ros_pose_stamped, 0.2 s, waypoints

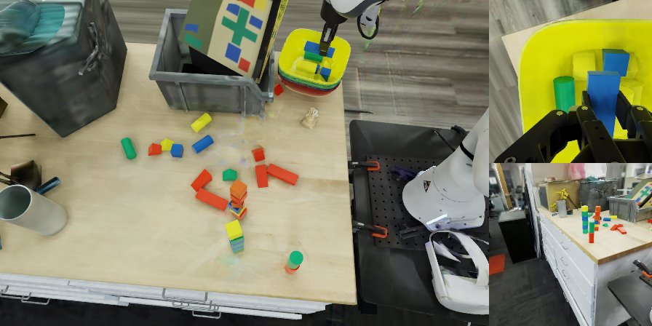R 326 -387 137, 0 0 -100, 30 95 0, 29. Camera 508 364 824, 4 -45 -89, -100 -8 0
pose: {position: {x: 0.3264, y: -0.3871, z: 0.1369}, orientation: {x: -0.152, y: -0.988, z: 0.001, w: 0.001}}
gripper: {position: 0.0289}

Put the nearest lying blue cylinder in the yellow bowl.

pose: {position: {x: 0.3371, y: -0.3984, z: 0.1235}, orientation: {x: -0.155, y: -0.988, z: 0.001, w: 0.000}}
gripper: {position: 0.0002}
